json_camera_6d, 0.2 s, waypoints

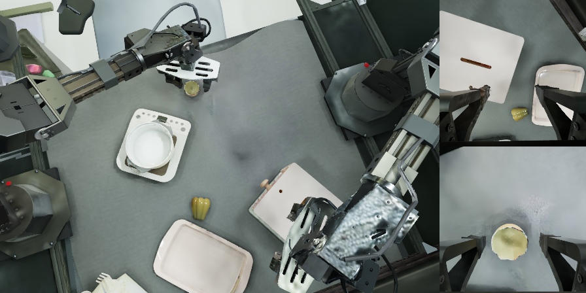R -73 -166 777, 3 20 98, 98 19 -7, 62. L 129 175 547, -1 22 98, -42 89 -20, 60. Camera 756, -1 -21 -98
{"right": {"position": [-0.073, -0.166, 0.777], "rotation": [0.202, -0.960, 0.192, 0.979, 0.192, -0.067], "gripper": 0.062}, "left": {"position": [0.129, 0.175, 0.547], "rotation": [0.909, 0.408, -0.085, -0.417, 0.887, -0.200], "gripper": 0.060}}

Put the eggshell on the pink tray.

{"right": {"position": [-0.077, -0.163, 0.783], "rotation": [0.202, -0.957, 0.206, 0.979, 0.194, -0.057], "gripper": 0.062}, "left": {"position": [0.129, 0.175, 0.548], "rotation": [0.909, 0.408, -0.085, -0.416, 0.887, -0.199], "gripper": 0.060}}
